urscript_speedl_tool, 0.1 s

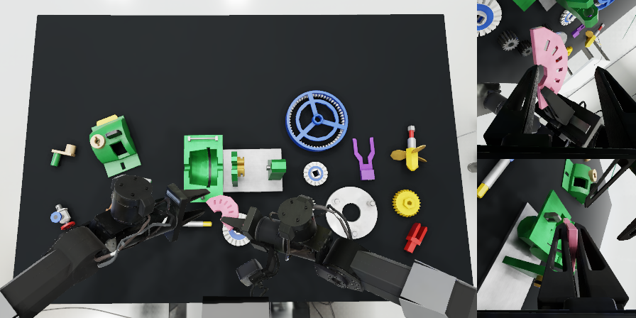R -27 667 -41, -86 48 19, -35 -82 45, 6. L -77 654 -2, 70 66 26, 28 -59 76, 46. Camera 853, 0 99 14, 100 0 0

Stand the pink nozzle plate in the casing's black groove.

speedl(in_tool([-0.021, 0.042, 0.027, -0.37, -0.40, 0.43]), a=5) # right
rq_move(255) # right
speedl(in_tool([0.042, 0.011, 0.006, -0.56, 0.22, 0.27]), a=5) # left
rq_move(130) # left
